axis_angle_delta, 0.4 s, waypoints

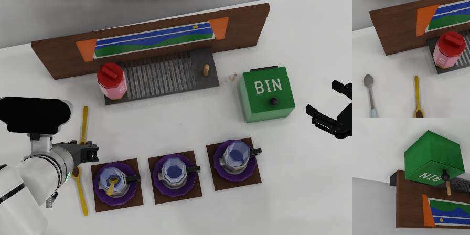R 377 -247 210, 76 49 -42, -54 84 0, 61. L 379 192 159, 39 -11 -92, -23 -97 2, 21. Camera 174 51 929, 29 -5 -96, -16 -99 0

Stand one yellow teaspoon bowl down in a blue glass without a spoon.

right position: 0.0 0.0 0.0; gripper: 6.1
left position: -9.2 3.4 -8.9; rotation: 0.07 0.18 0.98 20.0; gripper: 2.0
